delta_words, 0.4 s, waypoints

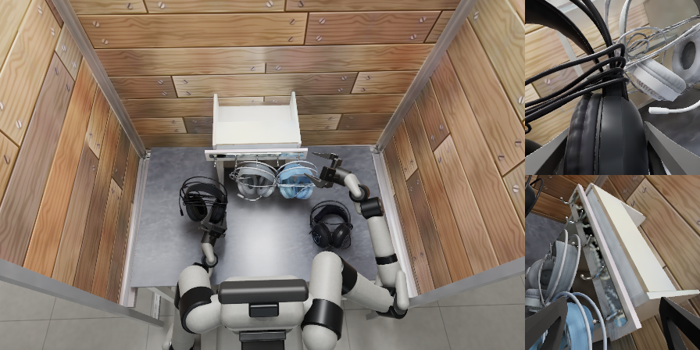R 184 954 571, -82 20 53, 31 -62 72, 74. L -158 1216 499, 28 -15 95, 90 39 -21, 52. Camera 1394, 1 88 48, 100 -2 0

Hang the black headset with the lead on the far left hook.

R right 0 tipaway 0 close 1 L right 9 up 8 away 5 tipaway 2 cw 2 tipleft 1 close 40
